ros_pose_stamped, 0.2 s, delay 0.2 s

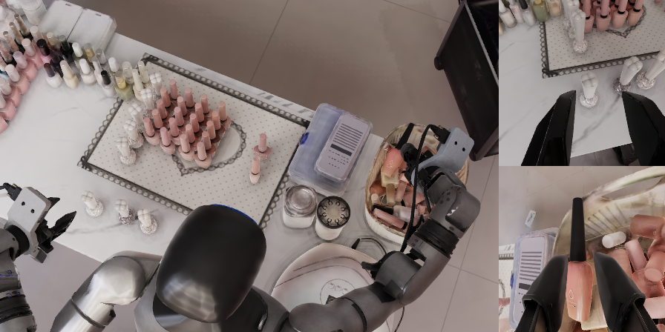R 415 -193 113, 64 42 -64, -2 -83 -56, 20. L 75 325 141, 80 -21 -56, -26 -97 -2, 35. Camera -163 -116 1320, 34 14 -93, 38 -93 0
right_pose: {position: {x: 0.4152, y: -0.1927, z: 0.1128}, orientation: {x: -0.898, y: 0.109, z: -0.326, w: 0.274}}
right_gripper: {position: 0.0204}
left_pose: {position: {x: 0.0747, y: 0.3253, z: 0.1409}, orientation: {x: 0.874, y: -0.120, z: 0.468, w: 0.055}}
left_gripper: {position: 0.0353}

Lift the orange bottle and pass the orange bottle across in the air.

right_pose: {position: {x: 0.4190, y: -0.1909, z: 0.1111}, orientation: {x: -0.898, y: 0.109, z: -0.326, w: 0.274}}
right_gripper: {position: 0.0196}
left_pose: {position: {x: 0.0748, y: 0.3251, z: 0.1409}, orientation: {x: 0.874, y: -0.121, z: 0.468, w: 0.054}}
left_gripper: {position: 0.0354}
